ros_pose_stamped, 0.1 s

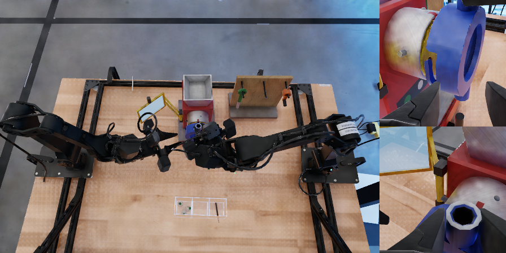R 68 -4 213, 77 48 -43, 53 -85 0, 20. L 43 73 167, 41 -88 -25, -90 -43 1, 30. Camera -308 19 1022, 43 1 -91, 2 -100 0
right_pose: {position: {x: 0.0683, y: -0.0036, z: 0.2129}, orientation: {x: -0.811, y: -0.233, z: -0.516, w: 0.147}}
right_gripper: {position: 0.0200}
left_pose: {position: {x: 0.0432, y: 0.0732, z: 0.1665}, orientation: {x: 0.670, y: -0.422, z: 0.515, w: 0.329}}
left_gripper: {position: 0.0296}

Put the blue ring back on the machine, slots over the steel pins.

right_pose: {position: {x: 0.0728, y: -0.0019, z: 0.2123}, orientation: {x: -0.812, y: -0.244, z: -0.513, w: 0.134}}
right_gripper: {position: 0.0000}
left_pose: {position: {x: 0.0434, y: 0.0732, z: 0.1667}, orientation: {x: 0.670, y: -0.422, z: 0.515, w: 0.329}}
left_gripper: {position: 0.0301}
